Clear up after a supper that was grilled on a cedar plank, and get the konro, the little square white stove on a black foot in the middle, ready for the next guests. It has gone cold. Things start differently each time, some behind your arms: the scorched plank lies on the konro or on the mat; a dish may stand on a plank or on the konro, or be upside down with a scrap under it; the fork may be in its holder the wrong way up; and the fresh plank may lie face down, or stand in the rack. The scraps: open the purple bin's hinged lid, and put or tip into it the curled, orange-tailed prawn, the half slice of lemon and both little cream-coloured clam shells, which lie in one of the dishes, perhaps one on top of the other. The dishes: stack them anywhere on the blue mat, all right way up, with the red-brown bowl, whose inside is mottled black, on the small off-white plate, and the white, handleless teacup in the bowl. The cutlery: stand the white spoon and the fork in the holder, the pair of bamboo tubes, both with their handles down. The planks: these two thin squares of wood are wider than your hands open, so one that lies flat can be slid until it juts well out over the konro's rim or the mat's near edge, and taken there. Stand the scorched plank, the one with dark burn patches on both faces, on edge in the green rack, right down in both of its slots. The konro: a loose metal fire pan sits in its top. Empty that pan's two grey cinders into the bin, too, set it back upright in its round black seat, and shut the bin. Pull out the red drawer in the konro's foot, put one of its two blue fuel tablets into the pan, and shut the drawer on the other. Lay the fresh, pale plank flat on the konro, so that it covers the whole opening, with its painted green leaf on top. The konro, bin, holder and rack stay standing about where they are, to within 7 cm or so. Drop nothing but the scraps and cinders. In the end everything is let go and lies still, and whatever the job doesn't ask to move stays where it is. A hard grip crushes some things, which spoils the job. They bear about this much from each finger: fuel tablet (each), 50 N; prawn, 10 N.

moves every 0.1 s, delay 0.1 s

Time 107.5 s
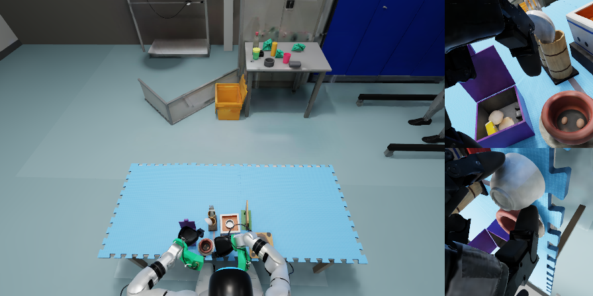C551 R491782321489597523411501454046e544733296 L459767324497600505431501428082e422714273

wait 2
R500492500 L501493500500500500496
R500483500 L502487500
R501479500497503506490 L505483501498499492500
R502479500494507512490 L508482502497497484500
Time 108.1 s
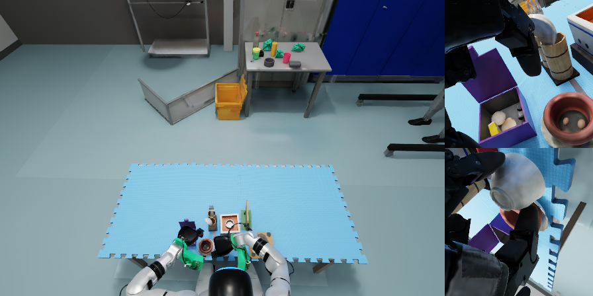C551 R491777321487597522411499454046e547732296 L459764324498600504431501427082e422713272

R505476500490511522490 L511482503494495473500
R507471499486514529490 L513482503492492466500
R509466501485515533490 L515482504491491461500
R510463503485514535490 L516482505491491460500
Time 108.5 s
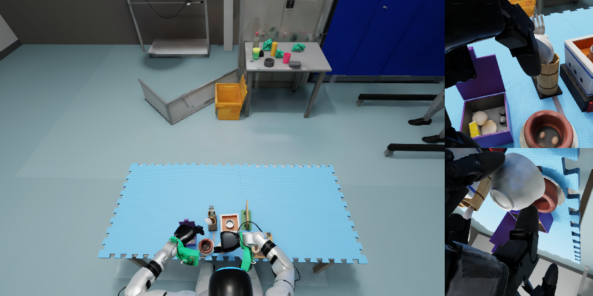C551 R493770321465593513410471468046e552734292 L463760324528596497439515422082e422714271

R512461505486513534490 L516483506492491460500
R514461507486512534490 L515484506492491460500
R517459510487511533490 L515485506491491459500
R518458512488511533490 L514485506491490460500
